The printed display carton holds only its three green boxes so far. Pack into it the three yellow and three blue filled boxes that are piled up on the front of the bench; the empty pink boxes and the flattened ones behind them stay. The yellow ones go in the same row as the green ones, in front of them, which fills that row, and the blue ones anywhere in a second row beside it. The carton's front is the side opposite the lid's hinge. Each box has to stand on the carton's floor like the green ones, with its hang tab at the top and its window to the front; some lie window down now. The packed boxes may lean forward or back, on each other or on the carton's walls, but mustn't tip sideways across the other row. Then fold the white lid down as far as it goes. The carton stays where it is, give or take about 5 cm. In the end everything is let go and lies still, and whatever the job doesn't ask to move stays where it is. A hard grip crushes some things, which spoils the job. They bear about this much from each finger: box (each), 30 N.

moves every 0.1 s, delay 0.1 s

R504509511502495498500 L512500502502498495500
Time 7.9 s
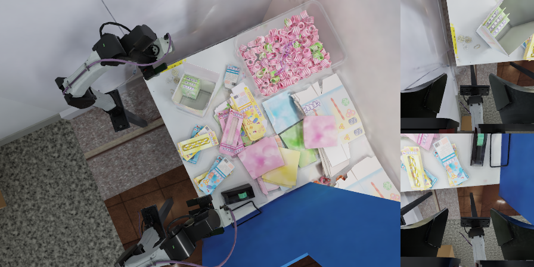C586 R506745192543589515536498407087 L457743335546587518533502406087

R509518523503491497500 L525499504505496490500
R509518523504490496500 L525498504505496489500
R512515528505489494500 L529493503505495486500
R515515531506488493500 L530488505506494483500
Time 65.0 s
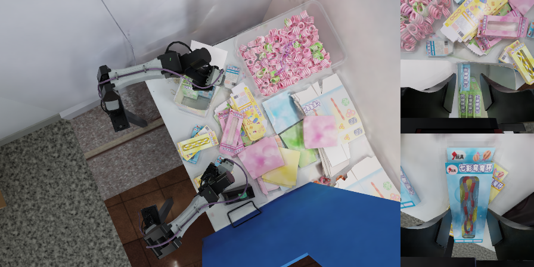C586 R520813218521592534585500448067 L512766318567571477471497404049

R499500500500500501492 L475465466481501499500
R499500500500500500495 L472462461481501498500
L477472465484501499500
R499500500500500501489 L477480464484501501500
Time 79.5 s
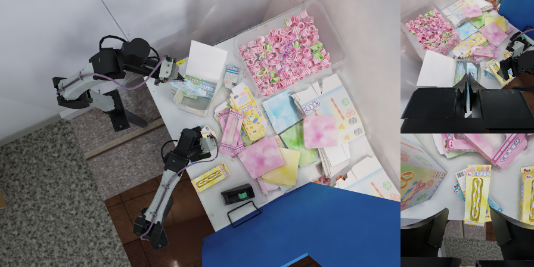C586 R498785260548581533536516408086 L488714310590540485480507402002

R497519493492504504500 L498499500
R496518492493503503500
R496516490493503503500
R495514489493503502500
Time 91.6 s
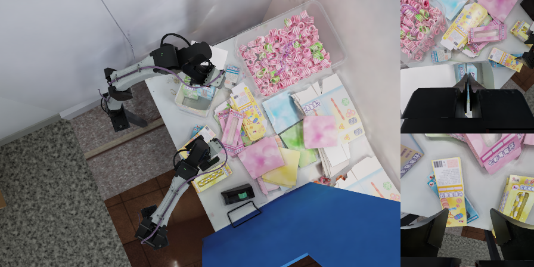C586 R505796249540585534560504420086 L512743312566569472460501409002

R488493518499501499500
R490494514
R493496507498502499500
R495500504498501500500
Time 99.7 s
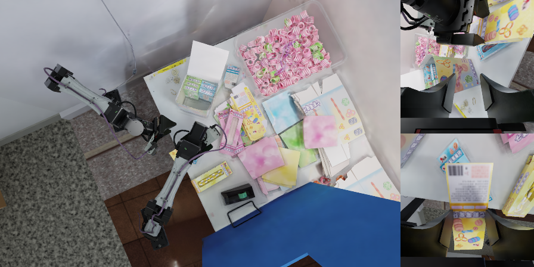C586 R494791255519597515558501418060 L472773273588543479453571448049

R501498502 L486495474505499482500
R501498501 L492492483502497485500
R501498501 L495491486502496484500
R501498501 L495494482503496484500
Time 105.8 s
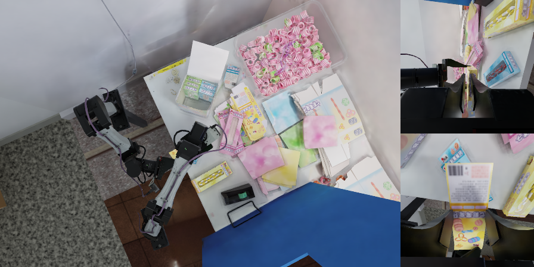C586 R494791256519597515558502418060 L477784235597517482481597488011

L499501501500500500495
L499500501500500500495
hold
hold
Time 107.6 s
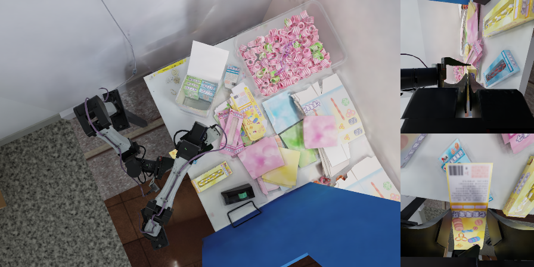C586 R494791256519597516558502418076 L477784236597517482480597489001

hold
hold
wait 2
R495487497502500499500
R490473494505499497500
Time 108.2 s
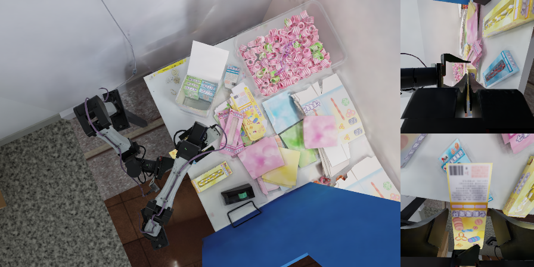C586 R494791256519597516558502418086 L477784236597517483480597488002

R489469493506499497500
R491463496510495494500
R492463501511491492500
R494478503508491494500
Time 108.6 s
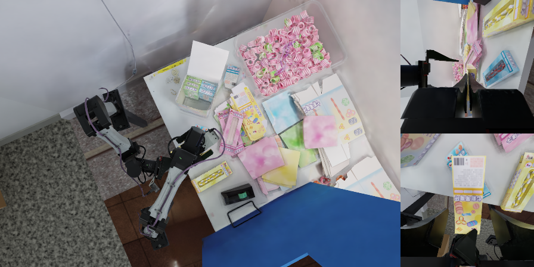C586 R492779253523594524559507419086 L477784236597517482480597488002

R497490509508487493500 L489499511499499502499
R498502511507484493500 L478500521497497506499
R498508512506483493500 L471502527496496508499
R500507517507480492500 L467503530492497512499
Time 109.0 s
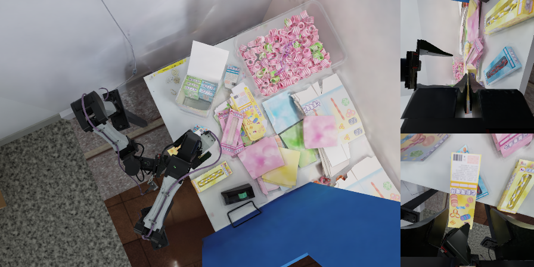C586 R491775251525591532566508425086 L475781239597518483480597485002

R502506521509479490500 L465506530490499515499
R502506521509480491500 L469510528492500515499
R506511520509480490500 L473506527490500516499
R510515520510480489500 L475506526489500517499
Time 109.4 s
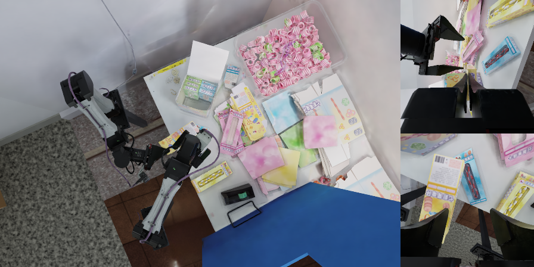C586 R492778252525589539578506437086 L466774248596522482473592471002

R511515518509482490500 L479508523491501516499
R514522518509481489500 L482500523488500516499
R515527520510479488500 L485495523486500516499
R514524517509482489500 L489493519487500514499
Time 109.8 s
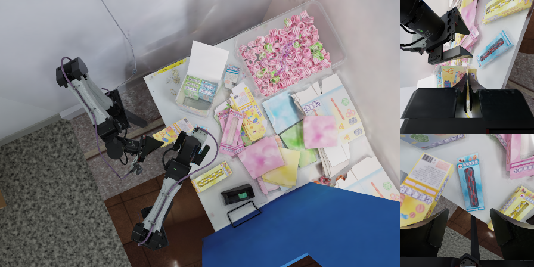C586 R492786254523586546588502452086 L460771256593530479463584459002

R513527516507486492500 L490487517485500512499
R511528516505490494500 L491488516485501513499
R510530513502492496500 L493489514487501512499
R508525510501495497500 L494482514484501512499
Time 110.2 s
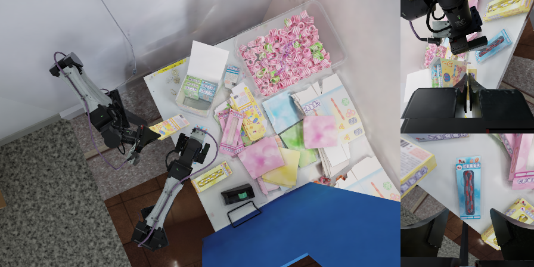C586 R494794254522583551593498463086 L458764264591534476458573446002

R507520510501496498500 L494477514481501512499
R506519508 L495482510484502511499
R505519507 L496479508482502510499
R504519506 L498478507481504511499
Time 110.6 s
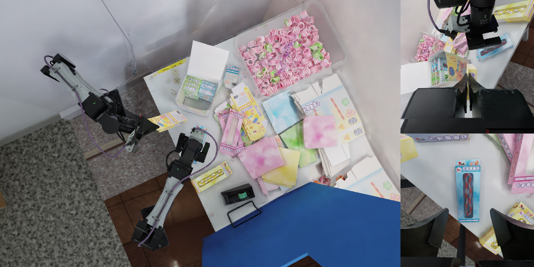C586 R495795255523582552594496465086 L458755272590536474457561433002

R504519506 L499481505483503510499
R503518504 L503476503481503510499
R502511503 L505476501479504511499
R501503502 L506479500482504509499
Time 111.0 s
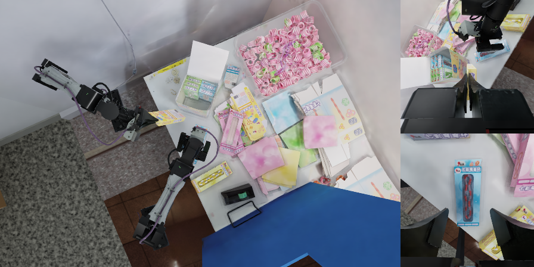C586 R496799256522583552594496466086 L459746279589536472456546423002

R501498502 L508478498481504509499
L509479497480506509499
L511475501480504508499
L513470502480503507499
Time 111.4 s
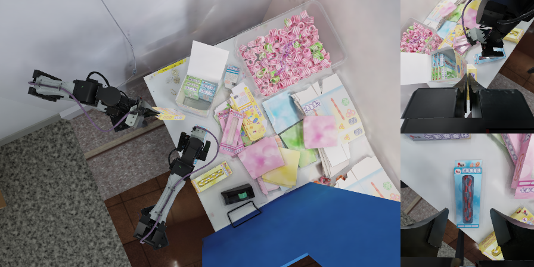C586 R496800257522582552594496467086 L462737285588536470458531415002

L513469500479504507499
L514467503479502506499
L517469506479501506499
L518471506480500507499
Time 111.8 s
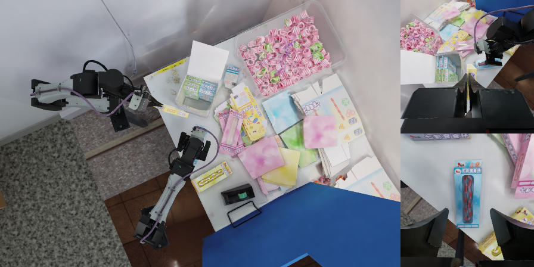C586 R496800257522582552594496467086 L468726291589534468462516409002

L520471508481499507499
L521473512484496505499
L522478517487494505499
L522484519489492506499
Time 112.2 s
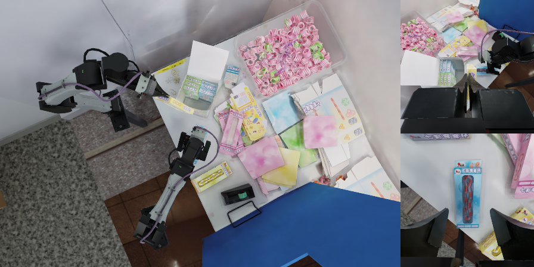C586 R496800257522582552594496467086 L473717296590532470467504406002

L520489516490493506499
L519497515495493506499
L517502516500492505499
L517504517503491504499
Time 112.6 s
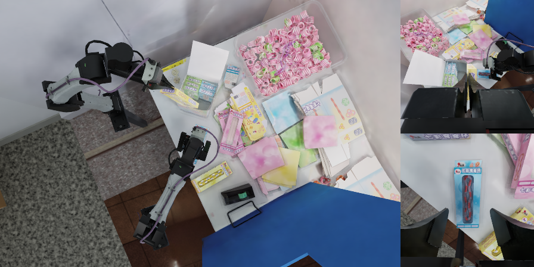C586 R496800257522582552594496467086 L479710303591533476475498403002

L517506517504492504499
L516505514504493503499
L516506511504495503499
L515508508503497502499
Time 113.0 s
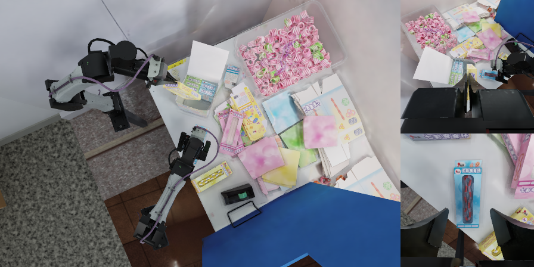C586 R496800257522582552594496467086 L482710308593535486485502401002

L516508505503499502499
L516509504
L518510503502500501499
L517508502
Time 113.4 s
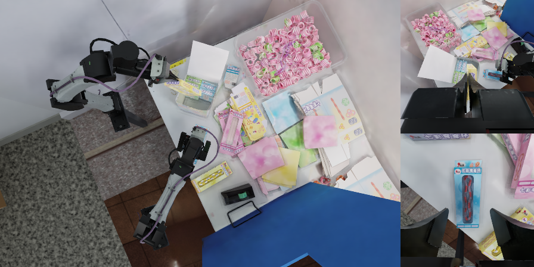C586 R496800257522582552594496467086 L483711310592537490488504401002

L516508501
L516507500
L516507499
L516507499
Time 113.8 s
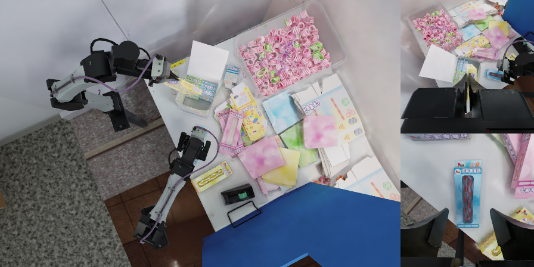C586 R496799257522582552594496467086 L483712310592537491489505401002

L516507499
L514507500
L509504500
L504500499
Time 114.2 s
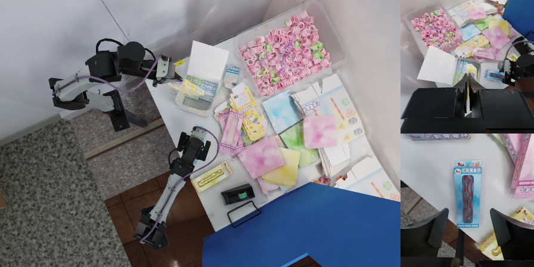C586 R496800257521582552594496467086 L486713310592538491488505401002

L500497499
L499498499
hold
hold
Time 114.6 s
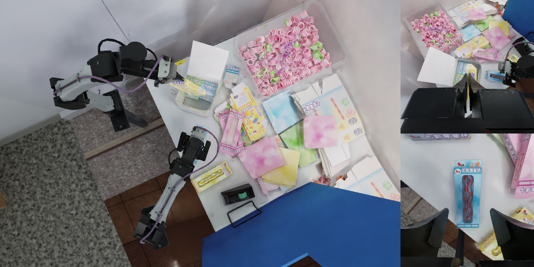C586 R496799257522582552594496467086 L487714310592537490487505401002

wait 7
R500508502498500501500 L506510498499501504499
R500516505497500502500 L512521498498502507499
R497529507494499503500 L518533497497502510499
R492542506491498505500 L522544498497503514499
R492544503490498505500 L523548497497503515499
R493540501491499504500 L521546497497502514499
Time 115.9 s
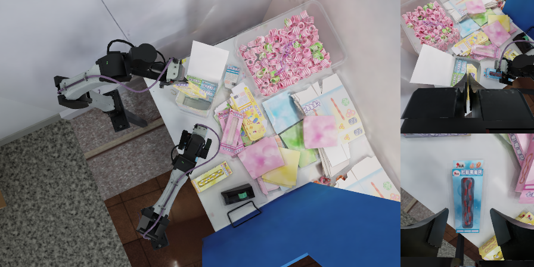C586 R497806258519585548594497467086 L492721310589544488485503401002

R495532498493499504500 L510547493497505515499
R497528495494500503500 L502546491498508516499
R497521496495500502489 L499547493499509516499
R497515497497500502489 L498550494500510518499
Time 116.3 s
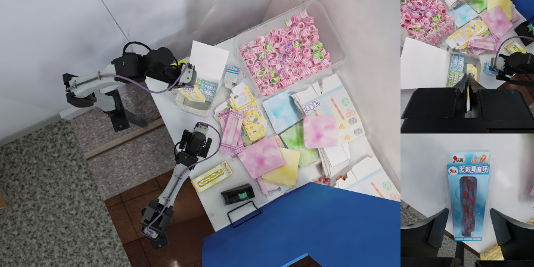C586 R497815258517589543594498467084 L495733309583554484481499402002

R496511498497500501490 L497557496501509519499
R496509499 L496560498502509519499
R496509499 L494548498501506515499
R498509498 L497543506502503512499
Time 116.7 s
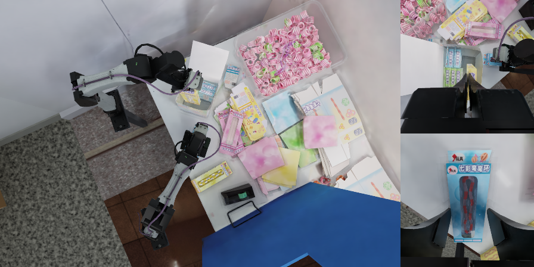C586 R496815258516589542594498467073 L495746309573565479474499404002

R497509498 L500541514504499509499
R497506498 L504543520505497508499
R498503499499500501493 L505547521505497507499
R498501499500500501493 L505548522505497507499
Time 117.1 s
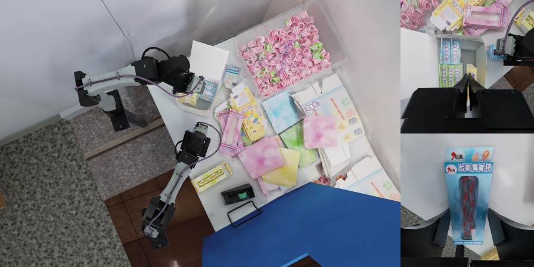C586 R496818257516590541594499467072 L495757310567571479471499404002

R498500500 L503543520504497506499
R498500499500499500492 L502538514501499505498
R499501499500499500493 L502533510498500504498
R499500499500499500486 L502530509498500504498
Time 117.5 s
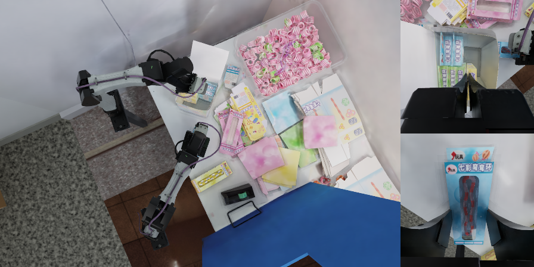C586 R496818257516590541594499467063 L496768313566573481471501404002

R499500499500499500489 L501528508498500504499
R499500499500499500491 L501522506498500504499
R499500499500499500491 L500516505498500503499
R492487497502501498491 L499512504498500503514
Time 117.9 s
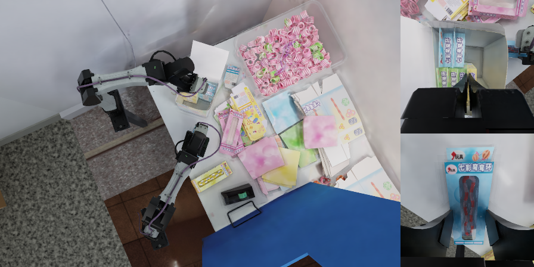C586 R496818257516590541594499467060 L496773314565573480471500404002

R485474495504502497490 L498511504498500503512
R484473494504502496490 L498511503498499504509
R486458499512501494490 L494496502498499505500
R492446504520501491490 L491480500498499507500
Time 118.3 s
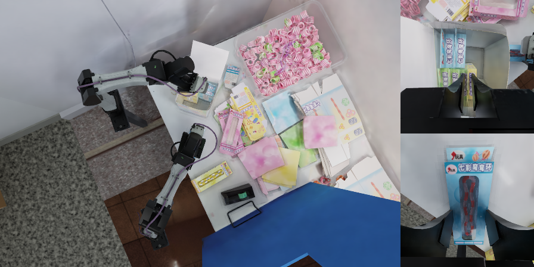C586 R492816256515590540595499468060 L497773314566573480471500404013

R493439510527500490490 L488460494491497504537
R493433522532498490490 L485446489484495500537
R498435530534498490490 L477451477477495500523
R502438532534498489490 L470453466473495501500
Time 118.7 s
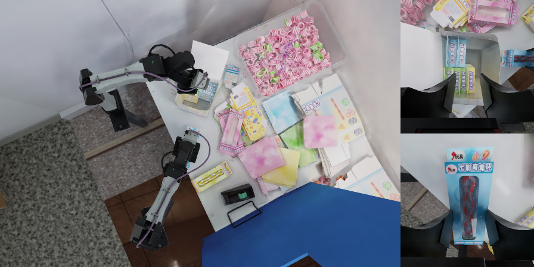C586 R487804254520581555595498469060 L497763314566571477472494404049

R505441532533497488490 L470450454472497498500
R506440533533495486490 L473446448473498494500
R507437535535495485490 L475450450472498494500
R507435535536495484490 L476459454472498496500
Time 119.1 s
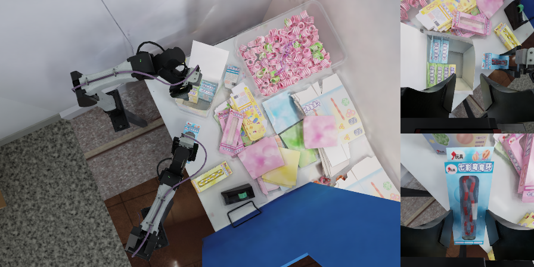C586 R487796258524568569595497470060 L492753307569563465475476406050

R506438536535495484490 L489481466476499500500
R506440536535495484490 L502496477482499503500
R505440533534496485490 L505500486488500503500
R504444529531496486490 L504500490493500502500
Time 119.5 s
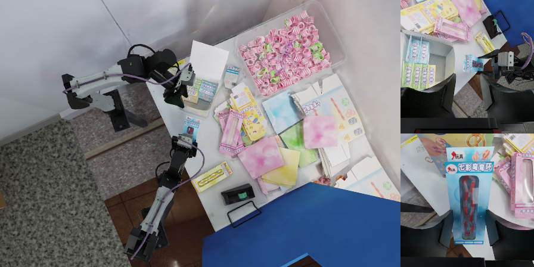C586 R489789265528548583596494471060 L487745297572552455476458413050

R502449525527497487490 L502500492495500502500
R501455521523497489490 L500500492496500502500
R502463516520498490490 L500500492496500502500
R503469513518499491490 L499501493496501502500
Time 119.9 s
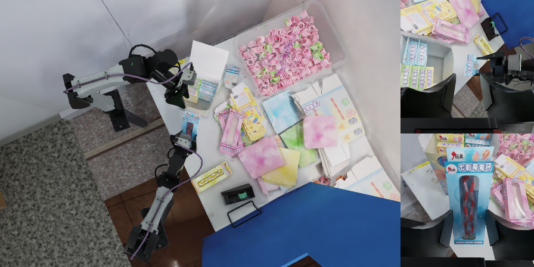C586 R490779271530527591595491471060 L488745296572551453476455414050

R504472510516499492490 L499501494497501502500
R505471510516500492490 L499501497
R504470509515500493490 L500501498
R504474507513500493490
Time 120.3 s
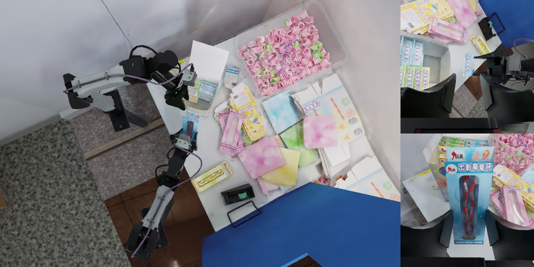C586 R491777273531520593595490471060 L488745295572550451476452415050

R503478504511500494490
R502480503509500495490
R502482503508500495490
R502482503508500495490
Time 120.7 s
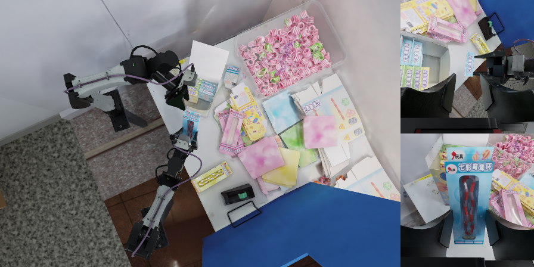C586 R491775274531515594595490470060 L488746295571551451477452416050

R502484503507500496490
R502486502506500497490
R501489502505500498490
R501493501503500499490
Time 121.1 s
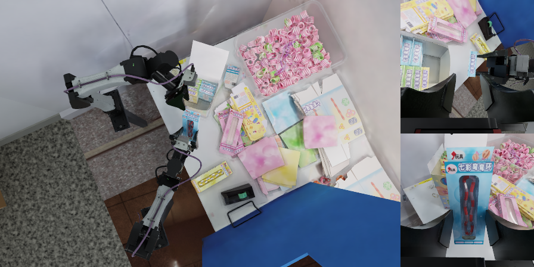C586 R491772275531510594595489470060 L488746295571551451477452416050

R501497500
hold
hold
hold
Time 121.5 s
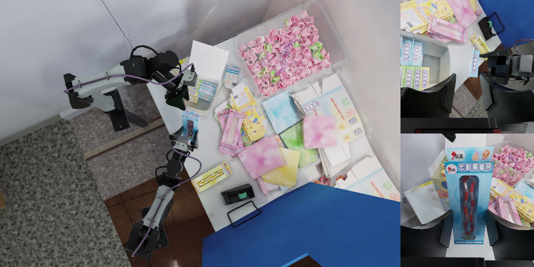C586 R492770275531507595595488470060 L488746295571551451477452416050

hold
L508498493500502500488
L516498487500505500488
L516497488501505499492
L515499489500504500494
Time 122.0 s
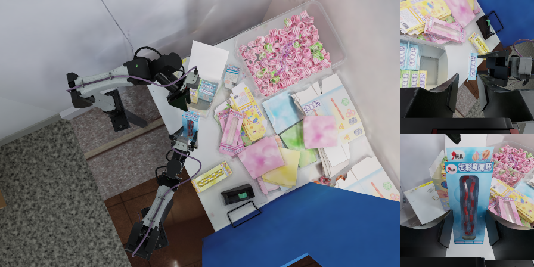C586 R492770275531507595595488470060 L491746292569551448474451417038

L512500491500503500495
L513500490500503500500
L512501492500503500500
L509500496
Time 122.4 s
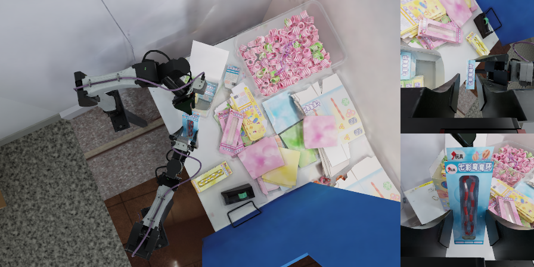C586 R492770275531507595595488470060 L495748288565552445471450418033

L507499498501501499500
L506499497501501499500
L506500496500501500500
L506502496
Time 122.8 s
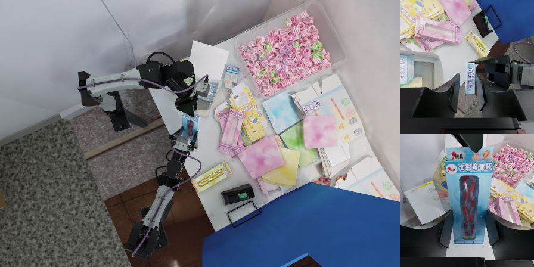C586 R492770275531507595595488470060 L496749286563553444470449419033

L507503497500501501500
L506501498
L505499500500500499485
L502497501501500499485
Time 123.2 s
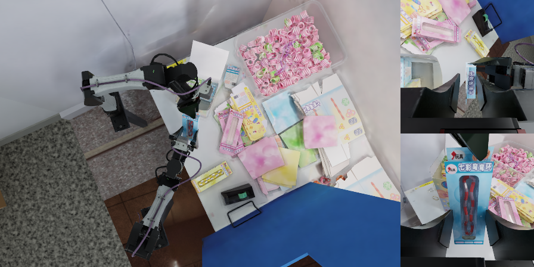C586 R491770275531507595595488470060 L498751285561554442470448420030

L502496501501499498490
L502497502
L502497502
L502497502
L502497502501499499490
